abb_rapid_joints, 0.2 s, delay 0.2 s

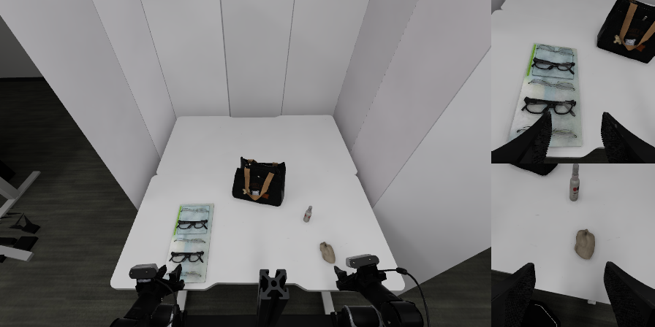R joints -3 14 -30 6 64 -13, 124 -284 220, 70 12 -70, 20 -98 3, 67. L joints -4 1 -28 -5 63 -10, 111 283 234, 82 -12 -56, -1 -98 20, 47. Camera -126 27 973, 69 2 -72, 1 -100 -2
T_ROB_R: MoveAbsJ [-2.9,14.4,-29.9,6.0,63.8,-12.8], vmax, fine, tool0;
T_ROB_R: g_MoveTo 66.9;
T_ROB_L: MoveAbsJ [-4.3,0.7,-27.9,-4.6,62.7,-9.8], vmax, fine, tool0;
T_ROB_L: g_MoveTo 46.9;

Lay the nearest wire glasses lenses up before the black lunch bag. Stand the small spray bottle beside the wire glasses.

T_ROB_R: MoveAbsJ [4.2,44.4,-37.2,2.0,56.1,-6.1], vmax, fine, tool0;
T_ROB_R: g_MoveTo 65.8;
T_ROB_L: MoveAbsJ [-5.4,7.7,-25.5,-5.1,61.3,-26.7], vmax, fine, tool0;
T_ROB_L: g_MoveTo 45.7;
